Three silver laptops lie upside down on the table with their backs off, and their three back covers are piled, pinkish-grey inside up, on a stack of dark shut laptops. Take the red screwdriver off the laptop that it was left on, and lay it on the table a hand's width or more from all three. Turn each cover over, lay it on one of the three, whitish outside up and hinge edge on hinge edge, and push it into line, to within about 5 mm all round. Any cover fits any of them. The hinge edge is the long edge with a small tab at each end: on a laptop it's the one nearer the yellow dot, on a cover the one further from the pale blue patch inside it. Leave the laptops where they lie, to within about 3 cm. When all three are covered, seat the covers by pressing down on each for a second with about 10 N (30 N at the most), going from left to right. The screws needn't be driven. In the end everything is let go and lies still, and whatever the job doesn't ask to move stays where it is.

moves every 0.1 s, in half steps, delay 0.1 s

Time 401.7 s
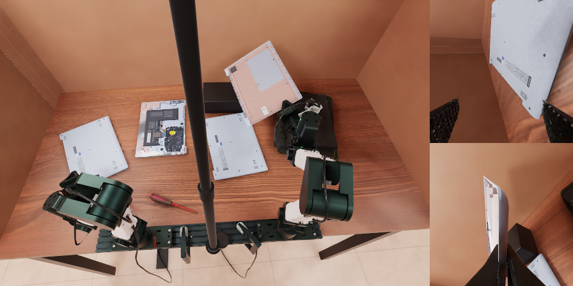C557 R558666406482504598559581507006 L372705344459536583523593471084

R356400538534490435494
R351416532532496430494
R349424528532500428494
R348432522533504422494
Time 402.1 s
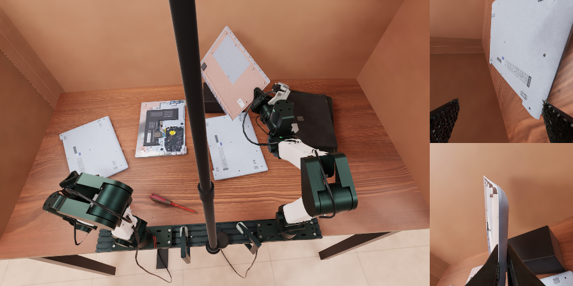C557 R529657410468499595580554527006 L372705344459536583523593471084

R348436518533506418494
R347450511533510414494
R345458507533512412494
R347474501532516408494
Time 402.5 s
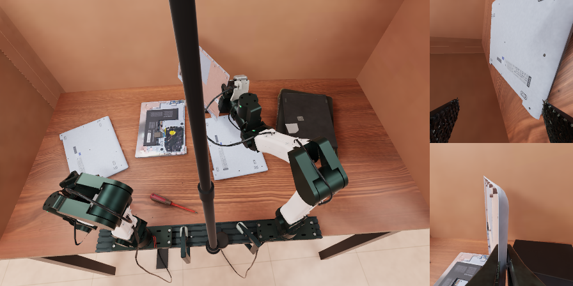C557 R495654411461502592592506539006 L372705344459536583523593471084

R352484498532518406494
R360496490532520404494
R365504485532520402494
R369516477530522402494
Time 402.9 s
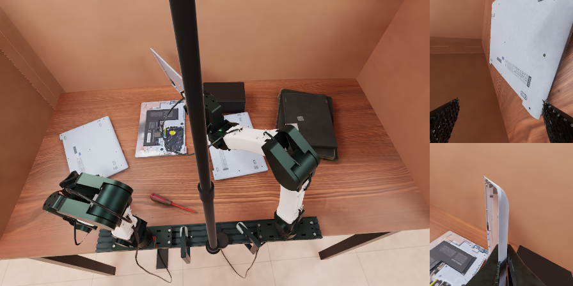C557 R471660409463509592584461538006 L372705344459536583523593471084

R372522471530522402494
R379534462530522402494
R383542456530524402494
R390556445528526402494
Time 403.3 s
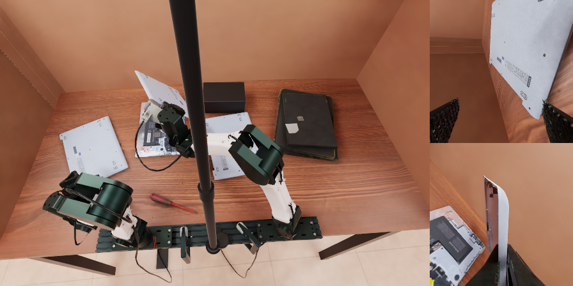C557 R446671403470513594554420528006 L372705344459536583523593471084

R395566437528528402494
R415570433525530412494
R431570434523530420494
R464546453519528443494
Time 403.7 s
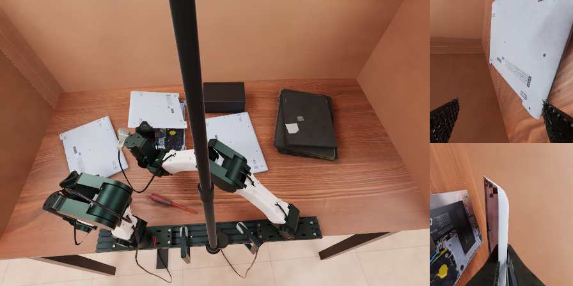C557 R426688392481513597512402515006 L372705344459536583523593471084

R486520471517526465494
R503498492511520485494
R508488505508516495494
R506484502506512499494
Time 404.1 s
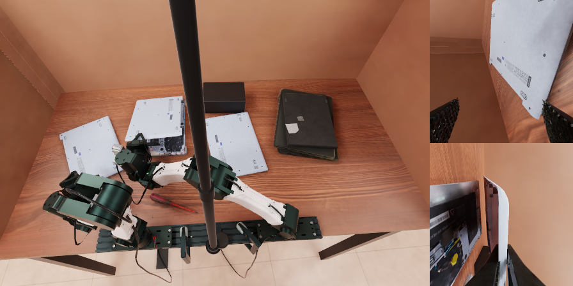C557 R424695389488510599497400509006 L372705344459536583523593471084

R502484498504510500494
R504492498502508504494
R506494502501506508494
R504494500501504506494
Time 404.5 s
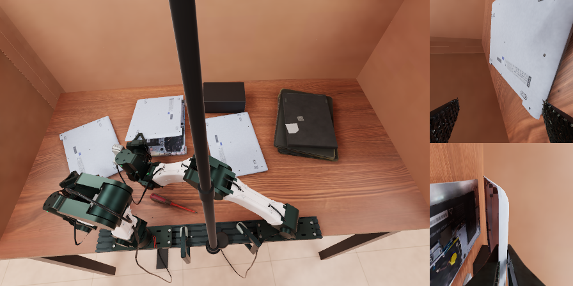C557 R424695389488509599498400509006 L372705344459536583523593471084

R504496498501504506494
R504500498
R506502499
R506502499
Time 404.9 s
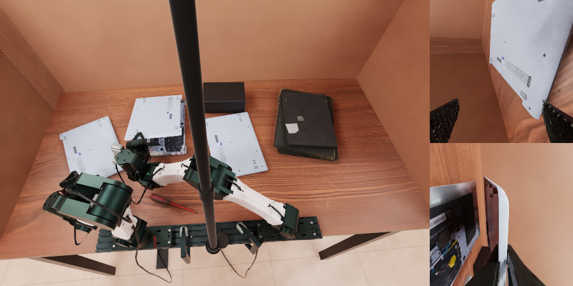C557 R423694389488508599500400508006 L372705344459536583523593471084

R506502499
R506502499
R506502499
R506502499
R506502499
R506502499
R506502499
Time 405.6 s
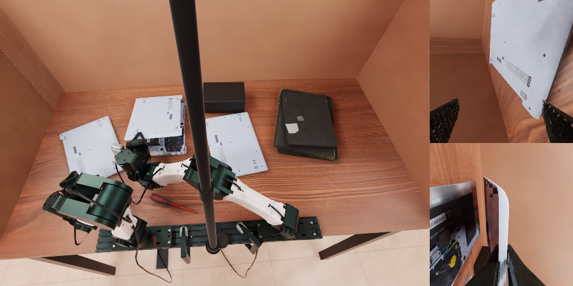C557 R424694389488508599500400508006 L372705344459536583523593471084

R504502498
R504502498
R506472495500502502494
R509442491501500506494
R514448495501500506494
R518446499501500506494
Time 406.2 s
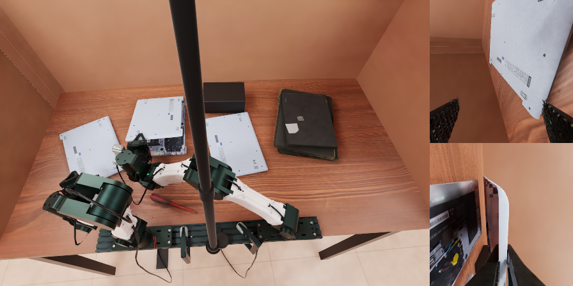C557 R425697389488510599498401510006 L372705344459536583523593471084

R514436501503500508494
R508428503505500512494
R504462502503500506494
R502496502500500500494
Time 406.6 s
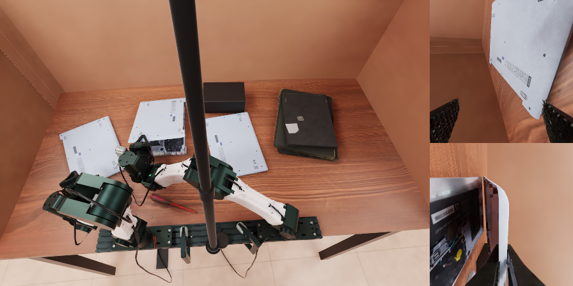C557 R426698389488510599497401510006 L372705344459536583523593471084

hold
R502496502
R502496502
R502496502
R502496502
R502496502
R502496502
R502494502
R502494502
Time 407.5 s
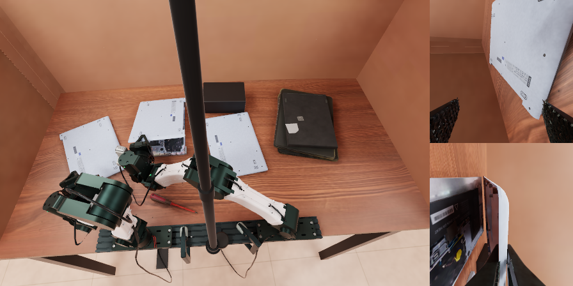C557 R426698389489510599497401510006 L372705344459536583523593471084

R502494500
R500494500
R500494498
R500494498
R500494500500500500514
R500494498500500500512
R500494498500500500509
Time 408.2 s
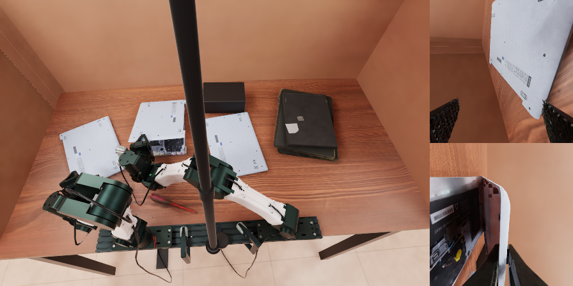C557 R426698389489511599497401510018 L372705344459536583523593471084

R500492498
R500492500
R500494500
R492456499499498512500
R484420499496496524500
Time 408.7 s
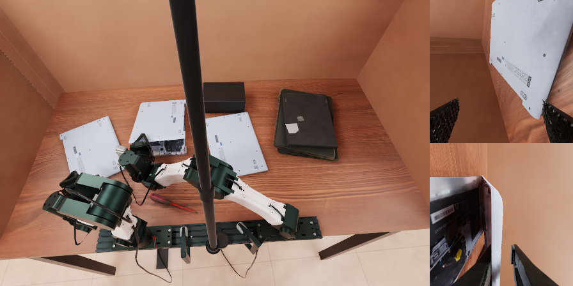C557 R426700389489513599493401512018 L372705344459536583523593471084

R480430496488496527534
R476430494483496533534
R478478498477498530540
R480532500474500522532
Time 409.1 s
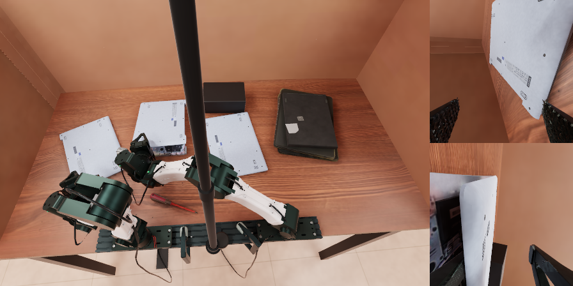C557 R426703388489524596491403523064 L372705344459536583523593471084

R478528502478500524520
R474520504484500525505
R476520502488500519500
R480520500491500515500
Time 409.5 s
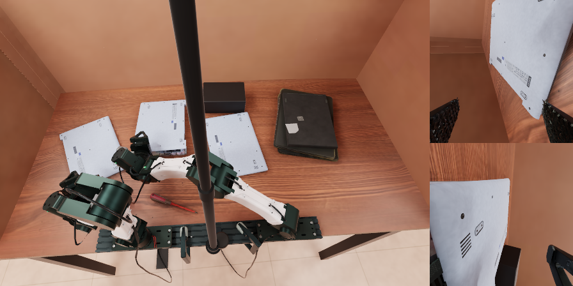C557 R425706389487534593497406534084 L372705344459536583523593471084

R484514499495500512500
R486508499497500510500
R496514500500502502500
R506522500502502494500
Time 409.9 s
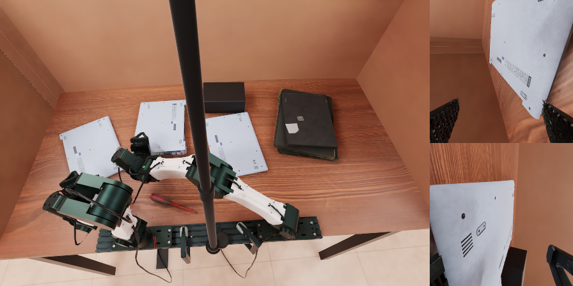C557 R424707388487535593499406535084 L372705344459536583523593471084

R506522500502502494500
R506524500500502494500
R508526499501502492500
R508526499501502492500
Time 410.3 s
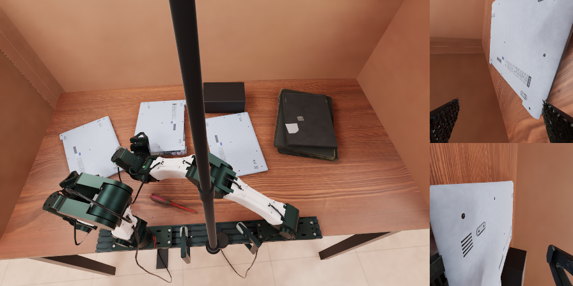C557 R424707389486534593499406535084 L372705344459536583523593471084

R508526499501502492500
R508526499501504492500
R508526499501504492500
R508522499500504494500
R506514500
R506510500
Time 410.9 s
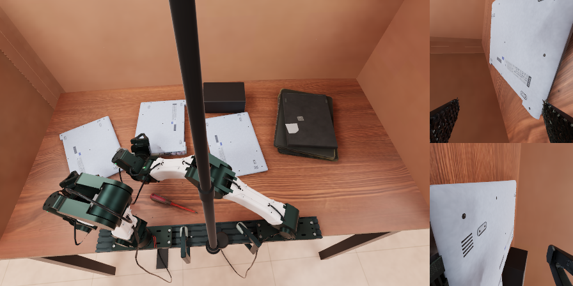C557 R425709389487535593498406535084 L372705344459536583523593471084

R506510500
R506510500
R506510500
R506510500
R506510500
R504508500
R504506500
hold
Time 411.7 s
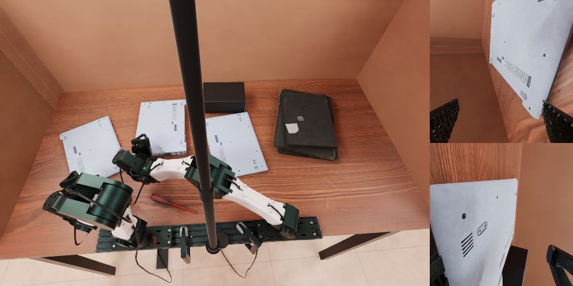C557 R425711389489535593496406535084 L372705344459536583523593471084

R498496500
R498496500
R498496500
R498496500
R498496500
R498496500
R498496500
R498496500
R498496500
R498496500 L485500513497500492500
R498496500 L470498524495500484500
R498496500 L453494540492498475489
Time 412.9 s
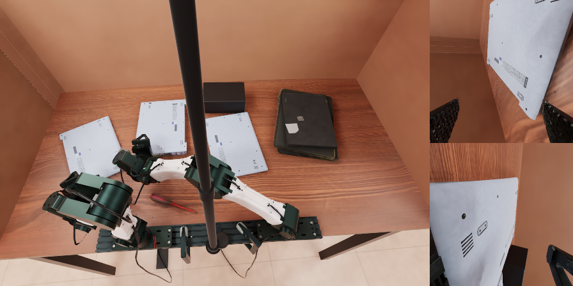C557 R426711389489535593496406535084 L372706344461540583529591470084

R498496500 L446494550489496469489
R489494491500496502500 L449498554485492465486
R480490480502494504500 L449500554483488464491
R477468466501492506500 L451500554479486466488
